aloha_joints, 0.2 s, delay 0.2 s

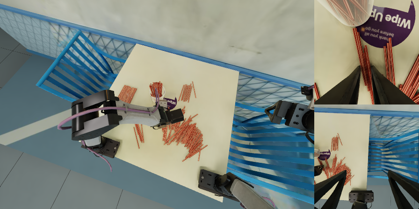R joints -12 75 91 -80 -5 -11, 275 -356 317, 46 -1 -89, 0 -100 1, 90. L joints -58 112 60 -32 -22 -70, 238 51 14, 38 10 -92, 24 -97 0, 22. Camera 40 12 699, 36 11 -93, 29 -96 0
[-1.005, 1.952, 1.056, -0.550, -0.381, -1.229, 0.25, -0.215, 1.305, 1.594, -1.388, -0.091, -0.197, 1.00]

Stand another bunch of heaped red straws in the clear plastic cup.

[-1.001, 1.957, 1.046, -0.541, -0.358, -1.237, 0.15, -0.215, 1.305, 1.594, -1.388, -0.091, -0.197, 1.00]
